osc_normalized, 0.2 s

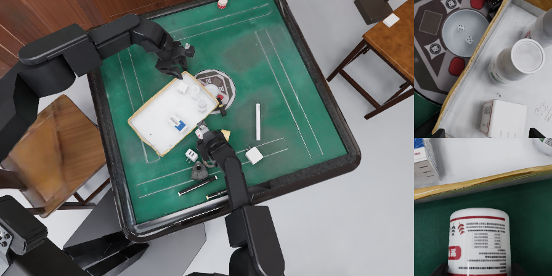R 472 -51 27, 23 60 -76, 94 -35 0, 36. L 600 142 131, 11 -48 -87, -93 -35 7, 50. Camera 292 -211 926, 20 16 -97, 60 -80 -1

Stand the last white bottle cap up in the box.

[0.033, -0.040, 0.081, -0.005, -0.016, -0.011, 0.38, 0.000, 0.000, 0.000, 0.000, 0.000, 0.000, 0.00]
